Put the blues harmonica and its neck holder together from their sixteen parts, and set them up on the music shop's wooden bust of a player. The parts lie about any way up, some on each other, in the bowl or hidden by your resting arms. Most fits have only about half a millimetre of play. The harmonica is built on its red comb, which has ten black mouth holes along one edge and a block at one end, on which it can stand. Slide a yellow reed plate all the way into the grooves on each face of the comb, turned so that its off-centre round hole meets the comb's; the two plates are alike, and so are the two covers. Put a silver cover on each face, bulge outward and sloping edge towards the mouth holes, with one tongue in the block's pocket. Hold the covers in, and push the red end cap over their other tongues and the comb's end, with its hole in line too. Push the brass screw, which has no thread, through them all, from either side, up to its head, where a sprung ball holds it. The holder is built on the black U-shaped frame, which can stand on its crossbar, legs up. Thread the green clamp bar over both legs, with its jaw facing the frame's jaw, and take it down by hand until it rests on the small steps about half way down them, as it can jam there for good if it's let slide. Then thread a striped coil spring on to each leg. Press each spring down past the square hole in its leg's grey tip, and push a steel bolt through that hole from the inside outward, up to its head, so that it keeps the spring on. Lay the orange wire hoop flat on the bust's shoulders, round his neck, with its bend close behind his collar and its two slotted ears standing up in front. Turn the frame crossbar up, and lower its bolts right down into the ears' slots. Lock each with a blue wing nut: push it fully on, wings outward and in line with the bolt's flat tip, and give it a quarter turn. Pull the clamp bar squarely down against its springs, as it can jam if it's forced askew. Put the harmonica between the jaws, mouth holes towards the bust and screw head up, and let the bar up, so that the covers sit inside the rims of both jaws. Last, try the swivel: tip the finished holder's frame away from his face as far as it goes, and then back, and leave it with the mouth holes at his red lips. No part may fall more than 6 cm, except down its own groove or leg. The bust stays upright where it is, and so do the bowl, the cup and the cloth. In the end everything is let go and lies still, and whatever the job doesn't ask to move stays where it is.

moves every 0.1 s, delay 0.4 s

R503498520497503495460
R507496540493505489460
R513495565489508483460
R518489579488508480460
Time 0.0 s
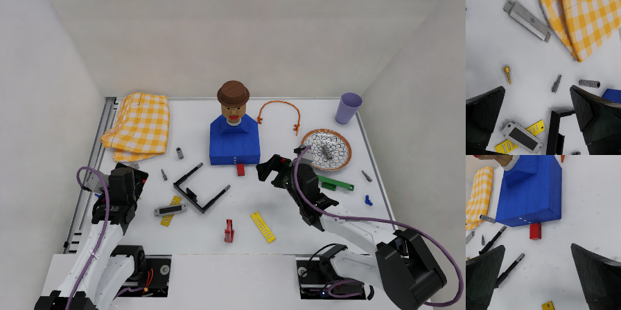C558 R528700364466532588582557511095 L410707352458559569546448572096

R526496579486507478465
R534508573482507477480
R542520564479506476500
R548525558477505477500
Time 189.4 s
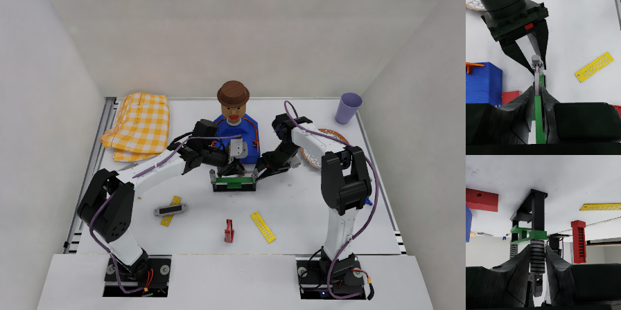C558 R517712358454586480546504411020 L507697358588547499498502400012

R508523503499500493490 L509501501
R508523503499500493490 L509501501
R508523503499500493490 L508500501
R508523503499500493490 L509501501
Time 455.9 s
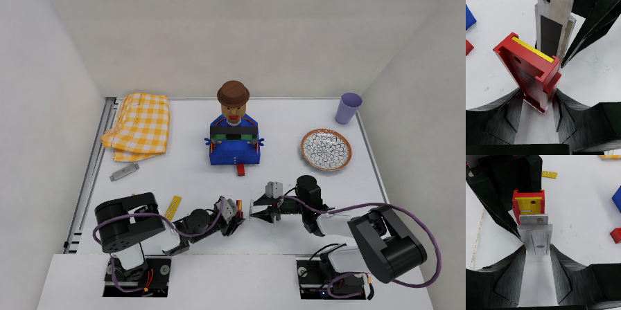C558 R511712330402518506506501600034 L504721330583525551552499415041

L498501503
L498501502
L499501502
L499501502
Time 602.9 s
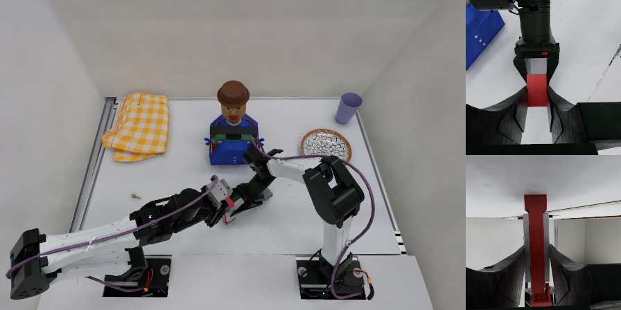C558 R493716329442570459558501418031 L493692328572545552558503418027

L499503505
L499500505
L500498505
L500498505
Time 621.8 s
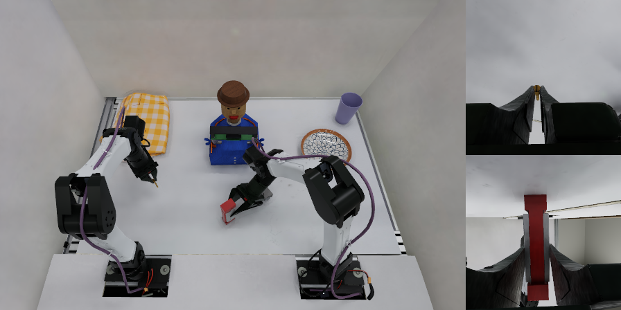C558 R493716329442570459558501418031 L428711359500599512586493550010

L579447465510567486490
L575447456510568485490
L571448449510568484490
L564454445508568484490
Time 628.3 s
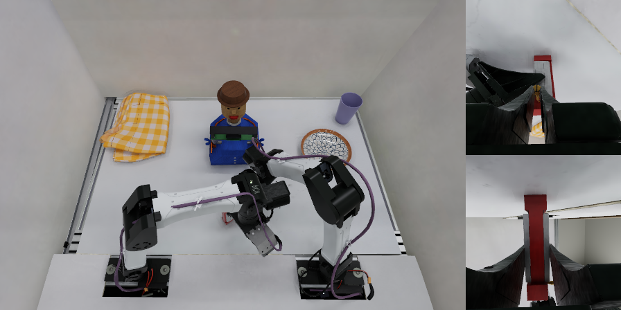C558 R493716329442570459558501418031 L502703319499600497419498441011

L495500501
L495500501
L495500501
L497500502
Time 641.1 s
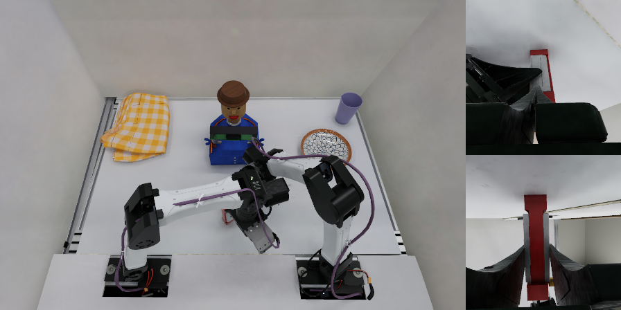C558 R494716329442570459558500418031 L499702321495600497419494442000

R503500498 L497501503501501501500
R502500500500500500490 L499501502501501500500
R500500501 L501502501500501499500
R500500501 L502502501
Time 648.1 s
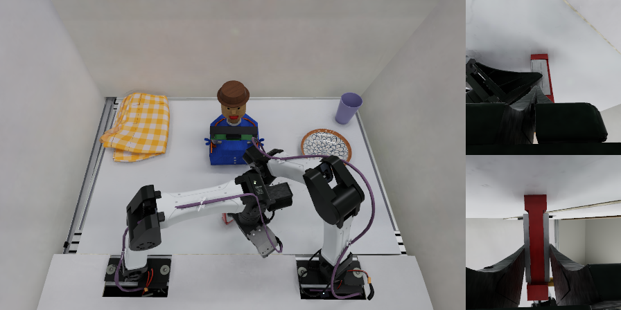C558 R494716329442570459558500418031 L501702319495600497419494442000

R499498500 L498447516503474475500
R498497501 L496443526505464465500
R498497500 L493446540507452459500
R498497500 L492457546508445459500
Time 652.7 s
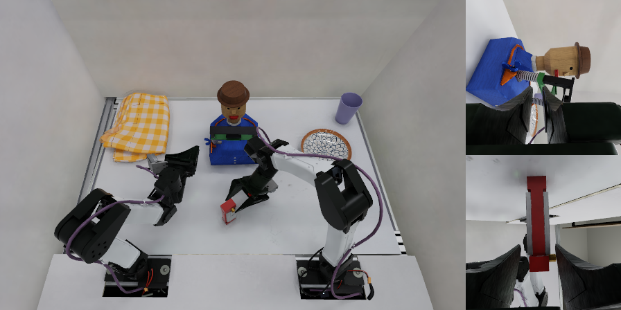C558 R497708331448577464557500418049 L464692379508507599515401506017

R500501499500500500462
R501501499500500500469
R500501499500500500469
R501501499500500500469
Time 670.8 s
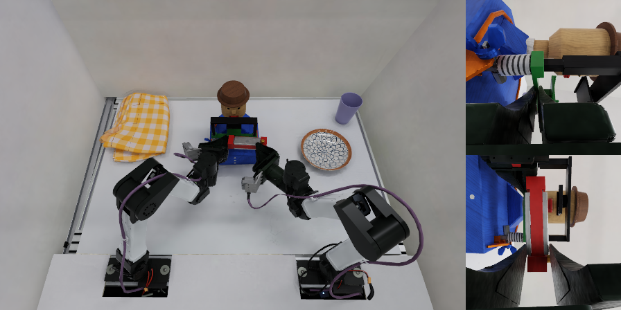C558 R515689377431509571496401510031 L490698397511506599501400506005

R475482502503497504490 L499530494492501509496
R473482500503496504490 L501529493492501509496
R471482499503494504490 L501530493492502509496
R469482497503493504490 L502530493492502509496
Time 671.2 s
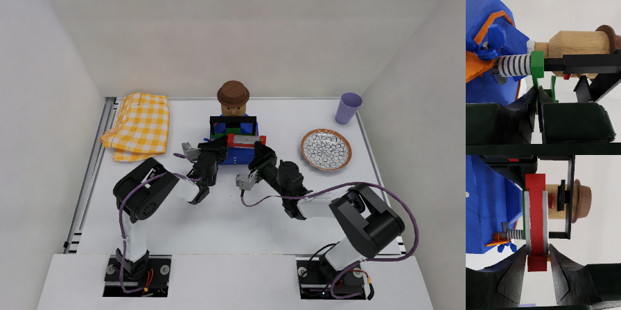C558 R514689378437510577497401509031 L489699397510506599500400506005

R469482496503492505490 L502529493492502509496
R469482496503491505490 L503530492492503509496
R468482495503490505490 L503530492492503509496
R468481494503489505490 L503530492492503509496
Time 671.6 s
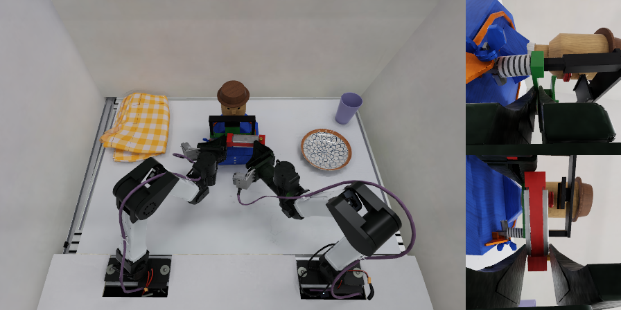C558 R514689379440510579496401509031 L489699397509506599500400506005

R468481494503489505490 L503530492492503509496
R468481494503488505490 L503530492492503509496
R468481494503488505490 L503530492492503509496
R468481494503488505490 L503530492492503509496
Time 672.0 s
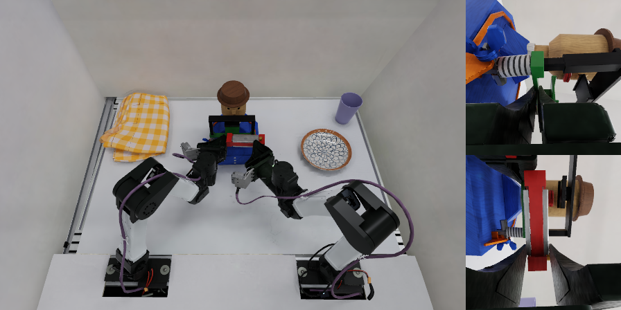C558 R514690380442510581497400509031 L489699397509506599500400506005

R468481494503488505490 L503530492492503509496
R468481494503488505490 L503530492492503509496
R468481494503488505490 L503530492492503509496
R468481494503488505490 L503530492492503509496
R468481494503488505490 L503529492492503509496
R476485496502491504490 L503530492492503509496
R485489498502494503490 L503530492492503509496
R492493499501496502490 L503530492492503509496
R499497500500498501490 L503530492492503509496
R502499500500499500490 L503530492492503509496
R505501501 L503530492492503509496
R508500498 L503530492492503509496
R512498497 L503529492492503509496
R514493496 L503530492492503509496
R514484495 L503530492492503509496
R513476495502500501490 L503530492492503509496
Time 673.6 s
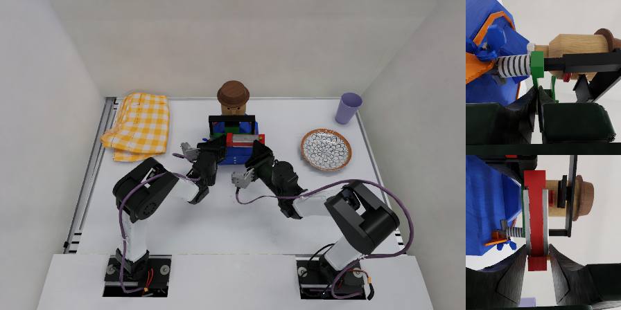C558 R514690380441510580496401510031 L489698397509506599500400506005

R512476495 L503530492492503509496
R510480495 L503530492492503509496
R509486496 L503530492492503509496
R506494498 L503530492492503509496
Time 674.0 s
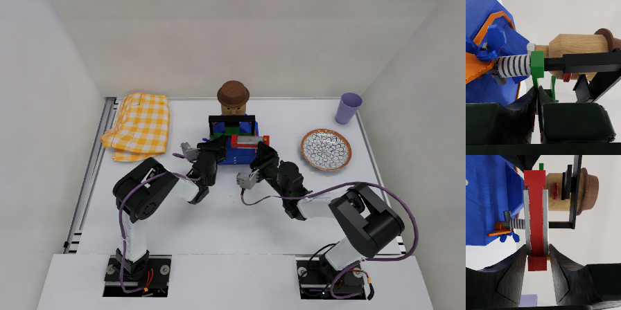C558 R518690379442510581496401510031 L489698397509506599500400506005

R503498499 L503530492492503509496
L503530492492503509496
R500498499 L503530492492503509496
R500495500 L503530492492503509496
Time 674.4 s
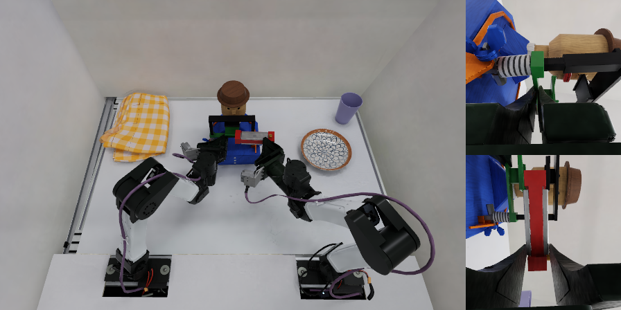C558 R521683378442508581498400508031 L489698397509506599500400506005

R500494500 L503530492492503509496
R501494500 L503530492492503509496
R501493501 L503529492492503509496
R500494501 L503530492492503509496
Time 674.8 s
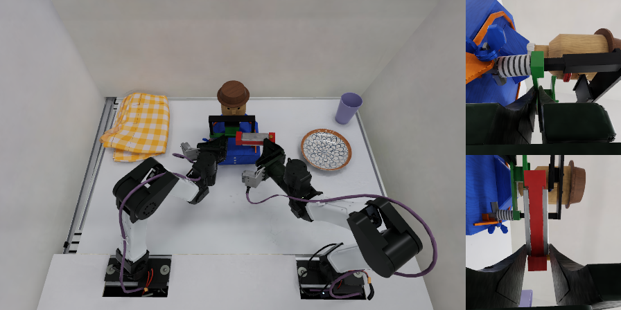C558 R522684378442511581496401511031 L489698397509506599500400506005

R499495501 L503530492492503509496
R499497501 L503530492492503509496
R499497501 L503530492492503509496
R499496501 L503530492492503509496
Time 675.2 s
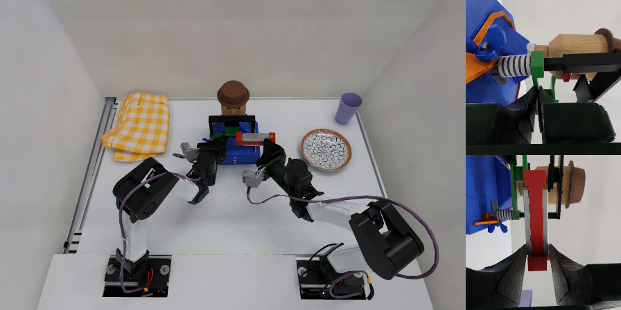C558 R522684378442511580496401511031 L489698397509506599500400506005

R499496501 L503530492492503509496
R499496501 L503530492492503509496
R499496501 L503530492492503509496
R499497501 L503530492492503509496
L503530492492503509496
L503530493492502509496
L503530493491502509496
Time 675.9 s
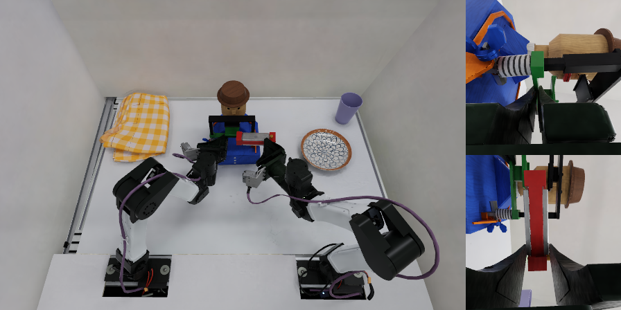C558 R522684378442511580496401510031 L489698397509506599500400506005

L503530493491502509496
L503530493492502509496
L503530493492502509496
R500499502500500502490 L503530493491502509496
R500498504501501504490 L503529493492502509496
R497497503501501504490 L503530493492502509496
R493497503501501504490 L503530493491503509496
R491499503500501504490 L503530493491502509496
R490500503500501503490 L503530493492502509496
R489501501 L503530493492503509496
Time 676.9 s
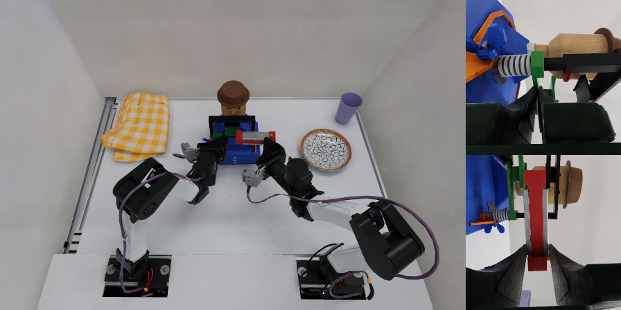C558 R522683378442510581497401509031 L489698397509506599500400506005

R492501501 L503530493491502509496
R493501502499502502490 L503530493491502509496
R493502503499502502490 L503530493491502509496
R491504503499502502490 L503530493491503509496
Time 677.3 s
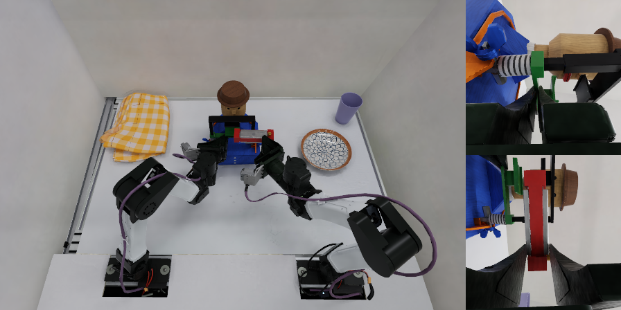C558 R520681379441508580498400508031 L489698397509506599500400506005

R490506502498502502490 L503530493492502509496
R490506501498502502490 L503530493491502509496
R493504502499502502490 L503530493491502509496
R493503502499502502490 L503530493491502509496
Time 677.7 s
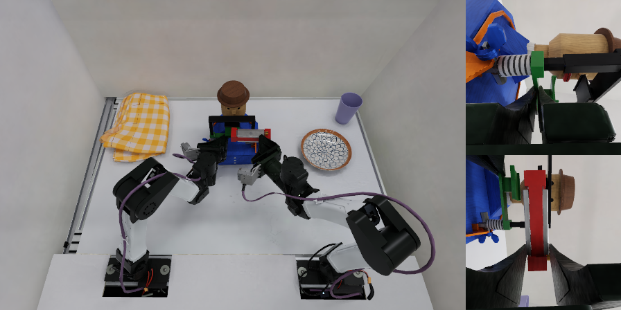C558 R517680379440507580498400507031 L489698397509506599500400506005

R493504502499502502490 L503530493492502509496
R491504502499502502490 L503529493492502509496
R490504501499502502490 L503529493492502509496
R490503502499502503490 L503530493491502509496
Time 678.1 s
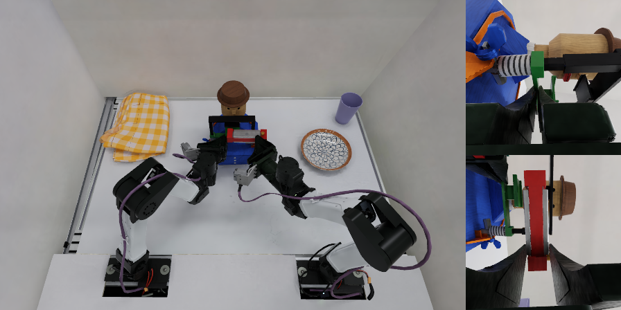C558 R514681379440508579498400508031 L489698397509506599500400506005

R493503502499503503490 L503530493491502509496
R493503502499503503490 L503530493491502509496
R493503502499502502490 L503530493492503509496
R491503502499502502490 L503530493491503509496
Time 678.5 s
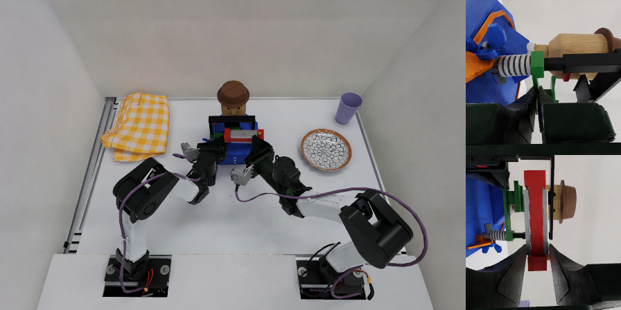C558 R512681379439508579498400508031 L489698397509506599500400506005

R491503502 L503530493491502509496
R491505502 L503530493492502509496
R491506501 L503530493492502509496
R491506501 L503530493491502509496
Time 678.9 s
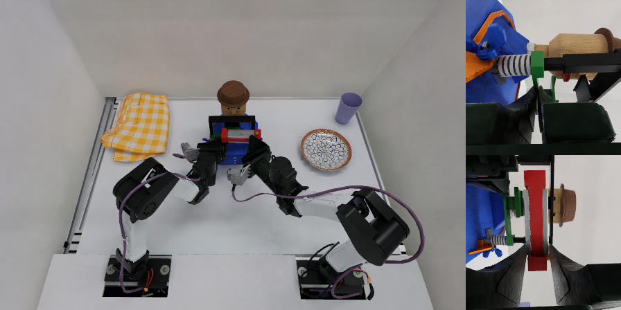C558 R509681379440508579498400508031 L489698397509506599500400506005

R491506501499502502490 L503530493491502509496
R491505501 L503530493492502509496
R492506502 L503530493491503509496
R492506502499501502490 L503530493491503509496
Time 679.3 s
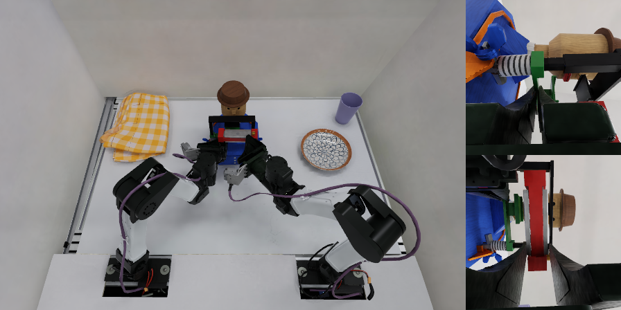C558 R507681379439508579498400508031 L489698397509506599500400506005

R495505502 L503530493491502509496
R497504501 L503530493491502509496
R498503501499502503490 L503530493492502509496
R498503501500502503490 L503530493491502509496
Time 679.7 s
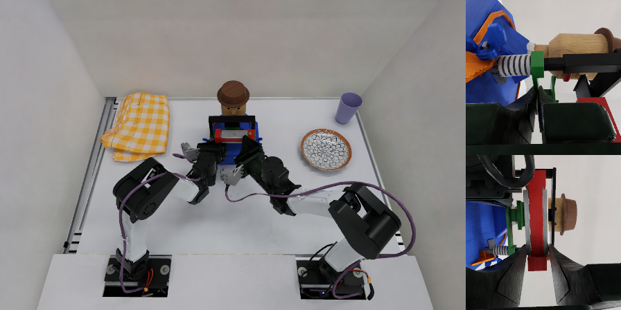C558 R504682379439508579498400508031 L489698397509506599500400506005

R498503501 L503529493492502509496
R498503501 L503529493492502509496
R499503500 L503530493491502509496
L503530493491503509496
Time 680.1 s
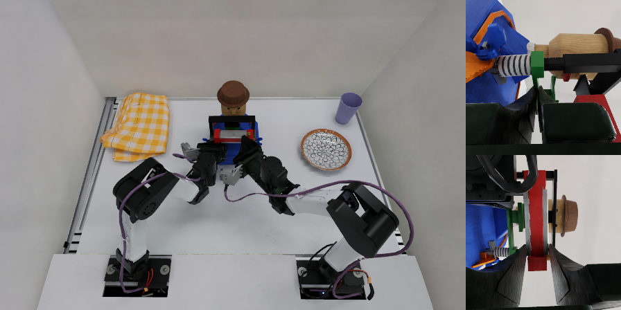C558 R503682380439508579498400509031 L489698397509506599500400506005

L503530493491502509496
L503530493492502509496
L503530493492502509496
R500502500 L503530493491503509496
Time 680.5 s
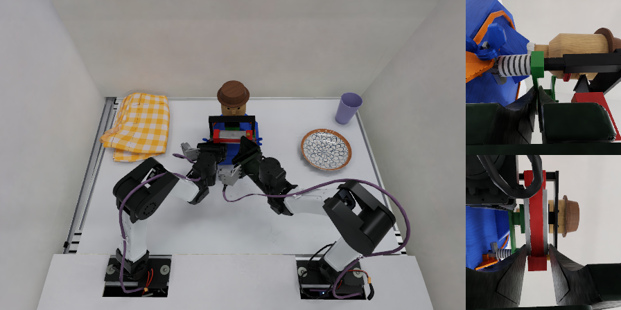C558 R503683380440507579499400509031 L489698397509506599500400506005

R499503499 L503530493491503509496
R499503499 L503530493492502509496
R500504501 L503530493492502509496
R502504502499500500490 L503530493491502509496
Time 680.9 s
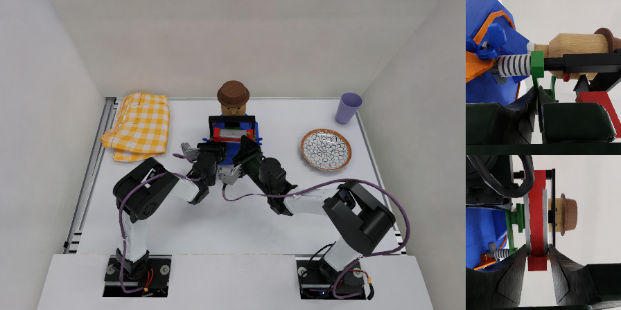C558 R503682380440506580501400508031 L489698397509506599500400506005

R501505503 L503530493491502509496
R501505504499499500490 L503530493491503509496
R501504506 L503530493492502509496
R500503508 L503530493492503509496
R499500508 L503529493492503509496
R500497510 L503529493492502509496
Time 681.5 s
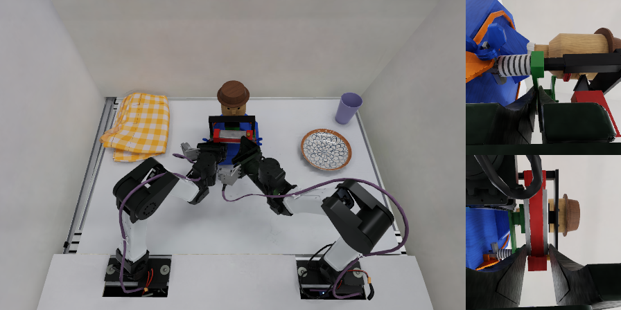C558 R503684380440507580500400509031 L489698397509506599500400506005

R501496509 L503530493491502509496
R501495508 L503530493491502509496
R501496505 L503530493491503509496
R500497504 L503530493491503509496
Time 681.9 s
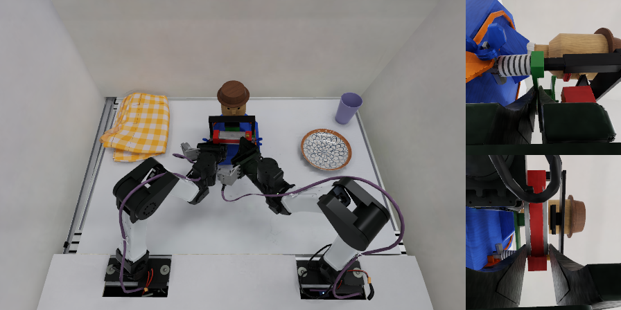C558 R502686381440509580499401510031 L489698397509506599500400506005

R501497503 L503530493492502509496
R501497503 L503530493492502509496
R501497503 L503530493491503509496
R501497503 L503530493491502509496
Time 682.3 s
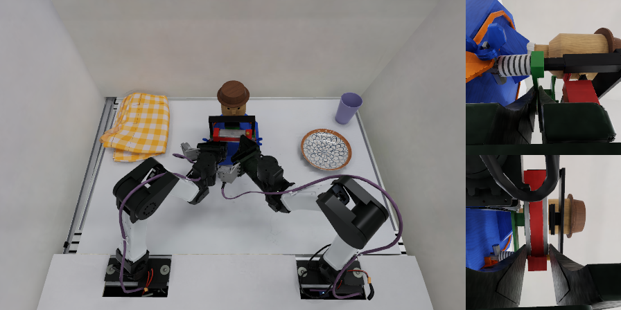C558 R502686382441508580500400510031 L489698397509506599500400506005

R500498501 L503530493491502509496
L503530493492503509496
L503530493491503509496
L503530493491502509496
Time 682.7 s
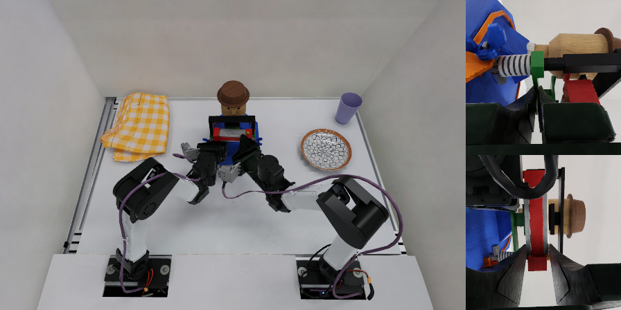C558 R503685383440508580500400510031 L489698397509506599500400506005

L503530493492502509496
L503530493491503509496
R499500500 L503530493491503509496
R497501500501500499490 L503530493491502509496
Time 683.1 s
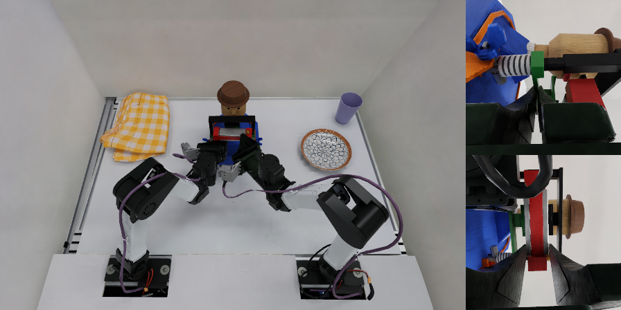C558 R502685383439507579500400510031 L489698397509506599500400506005

R497501501 L503530493492502509496
R498501503 L503530493492502509496
R499500505 L502530493491502509496
R499498505 L503530493491502509496
R498498505 L503530493491503509496
R499499505 L503530493491503509496
R499500505501499499490 L503530493491502509496
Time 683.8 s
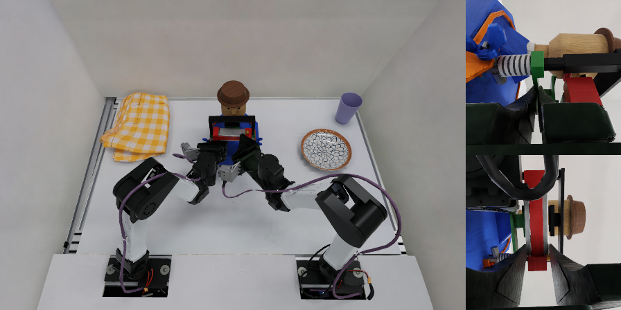C558 R502685384439507579500400510031 L489698397509506599500400506005

R500501505 L503530493491502509496
R501500506 L503529493492502509496
R501499507 L503530493492502509496
R501498505 L503530493491503509496
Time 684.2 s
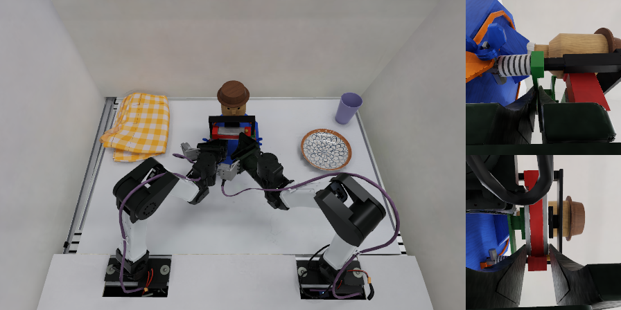C558 R502685385439507579501400509031 L489698397509506599500400506005

R500499503 L503530493491502509496
L503530493491502509496
L503530493491503509496
L503530493491502509496
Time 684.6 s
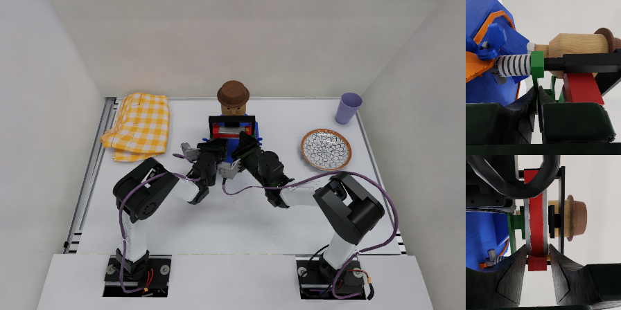C558 R502685386439507579501400509031 L489698397509506599500400506005

L503530493491502509496
L503530493491503509496
L503530493492503509496
L503530493491502509496
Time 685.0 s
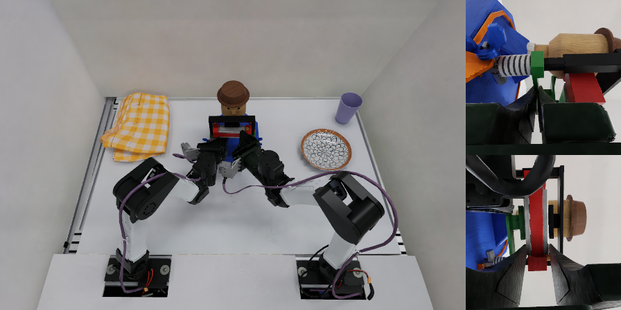C558 R502685387439507579501400509031 L489698397509506599500400506005

L503529493492502509496
L503529493492503509496
L503530493491502509496
L503530493492502509496
L503530493491503509496
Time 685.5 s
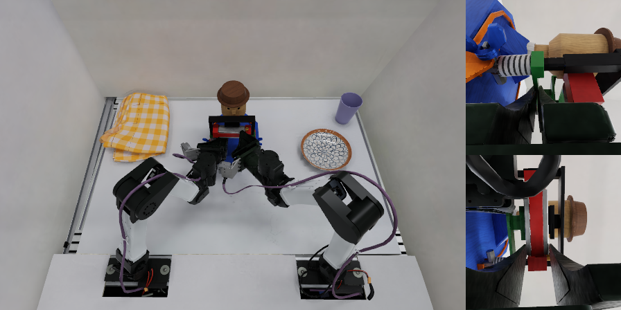C558 R502685387438507579500400509031 L489698397509506599500400506005

R499500501499498500490 L503529493491503509496
R498500503499497500490 L503530493492502509496
R498501505499497500490 L503530493491502509496
R498503505499497499490 L503530493491502509496
R499503506499497499490 L503530493491503509496
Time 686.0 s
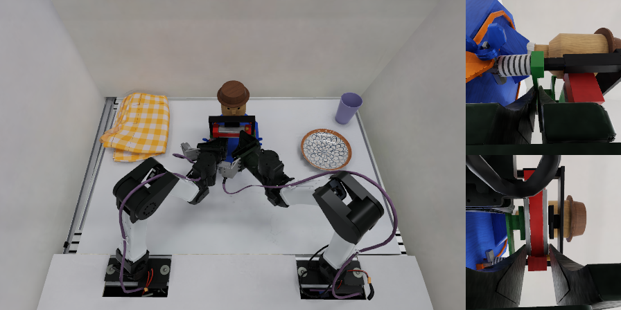C558 R502685387438507578500400509031 L489698397509506599500400506005

R500503506 L503530493491503509496
R500503506 L503530493492502509496
R500503506 L503530493492502509496
R500503506 L503530493491503509496
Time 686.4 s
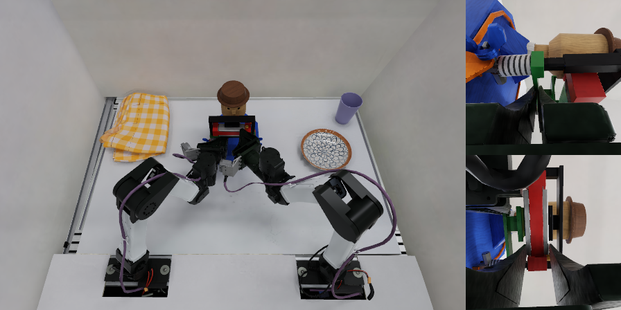C558 R502685389437506577500400508031 L489698397509506599500400506005

R500503505 L503530493491502509496
R500503505 L503530493492502509496
R500502504 L503530493491503509496
R500502503 L503530493491503509496
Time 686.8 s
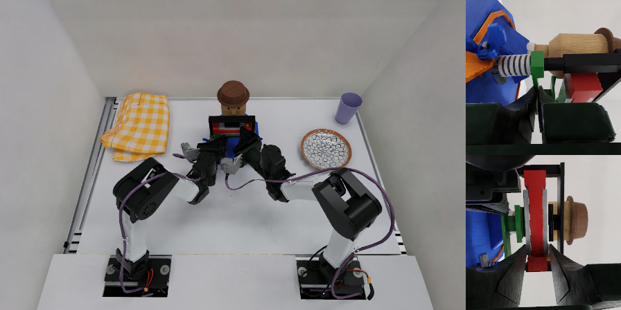C558 R502685391435506576500400508031 L489698397509506599500400506005

R500503502 L503530493492503509496
R500505501 L503530493492502509496
R499505500 L503530493491502509496
R500505500 L503530493491503509496
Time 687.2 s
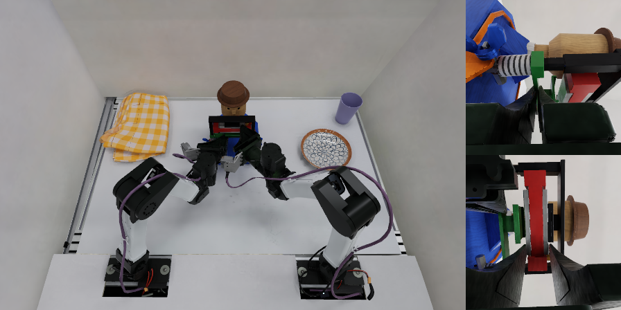C558 R502684392435506576500400508031 L489698397509506599500400506005

R500505500 L503530493492503509496
R500505500 L503530493492502509496
R500504500 L503530493491502509496
R500504500 L503530493491503509496
R500502500 L503529493492503509496
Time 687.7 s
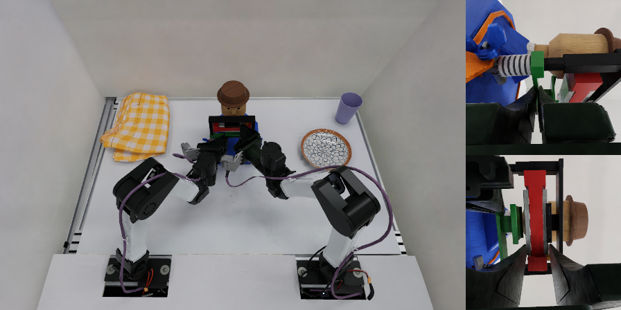C558 R502684393435506576500400508031 L489698397509506599500400506005

L503529493492502509496
L503530493491502509496
L503530493491502509496
L503530493491502509496
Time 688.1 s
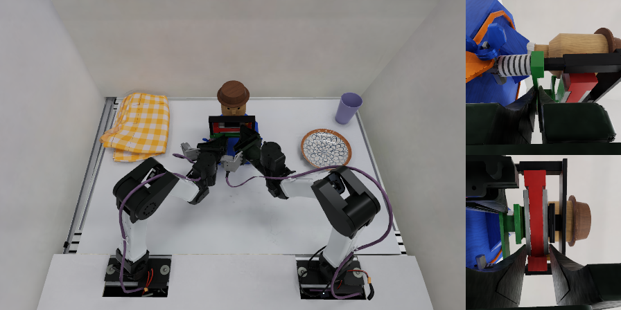C558 R502685393435507576499400509031 L489698397509506599500400506005

L503530493491503509496
L503529493492502509496
L503530493491502509496
R500497500 L503527493492502508496
R500495500 L502525494492502508496
R500495500 L502522494493502508496
R500494500 L502519495493502507496
R501494499 L502516495494502506496
R501494499 L502513496494502506496
R501494498 L502510496495502505496
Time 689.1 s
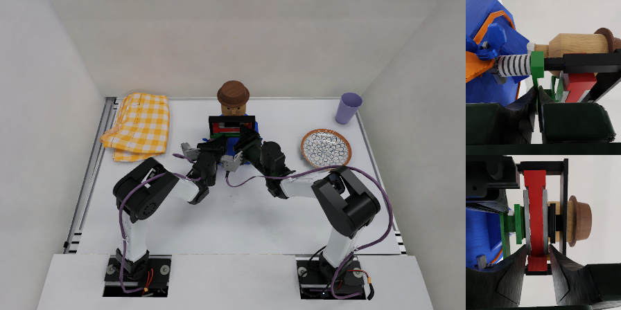C558 R502685393435508576499400510031 L489698397509506599500400506005

R501493498 L502507497496501505496
R500492497 L502504498496501504496
R499492496 L501501498497501504496
R499492497 L501498499497501503496
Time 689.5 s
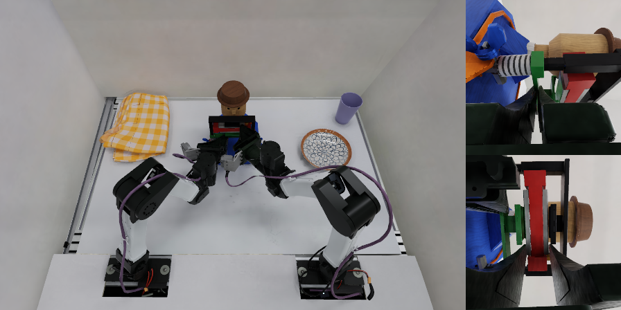C558 R502686393435509576499401510031 L489699397509506599500400506005

R499492497 L501495499498501502496
R500492498 L501493500
R500492498 L501491500500501501496
R500492498 L501489501
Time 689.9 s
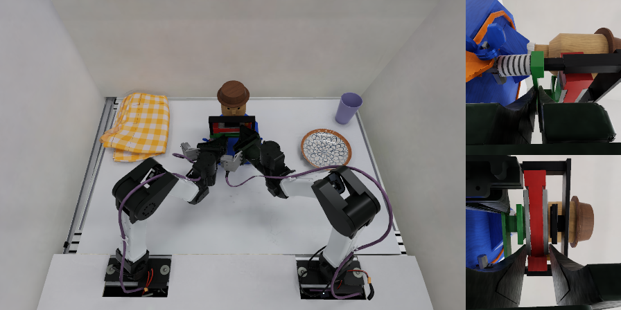C558 R502686393435509576498401511031 L489698397509506599501400506005

R500493498 L502487502501500500496
R500493498 L501486502
R500494498 L501486502
R500495498 L501487502
